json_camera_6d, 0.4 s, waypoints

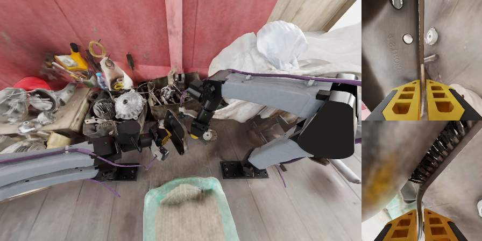R 59 64 472, -34 81 47, 34 -36 87, 5. L -55 70 498, 82 -10 56, -29 78 56, 4. Camera 618, -1 -54 -84
{"right": {"position": [0.059, 0.064, 0.472], "rotation": [-0.877, -0.455, 0.157, 0.343, -0.362, 0.867], "gripper": 0.005}, "left": {"position": [-0.055, 0.070, 0.498], "rotation": [0.488, 0.621, -0.614, -0.287, 0.778, 0.559], "gripper": 0.004}}

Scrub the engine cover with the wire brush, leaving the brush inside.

{"right": {"position": [0.072, 0.090, 0.439], "rotation": [-0.874, -0.481, 0.073, 0.291, -0.395, 0.871], "gripper": 0.000}, "left": {"position": [-0.054, 0.070, 0.498], "rotation": [0.483, 0.614, -0.624, -0.275, 0.783, 0.558], "gripper": 0.000}}
